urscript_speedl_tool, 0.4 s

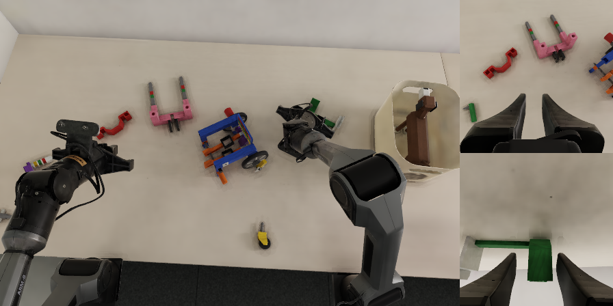R 229 844 450, 35 71 61, -87 0 49, 42. L -266 678 279, 10 78 62, 99 0 -16, 17. Camera 878, 0 93 37, 100 0 0

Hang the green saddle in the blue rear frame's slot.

speedl(in_tool([0.001, 0.001, 0.000, 0.00, 0.00, 0.00]), a=5) # right
rq_move(142) # right
speedl(in_tool([0.000, 0.000, 0.000, 0.00, 0.00, 0.00]), a=5) # left
rq_move(209) # left
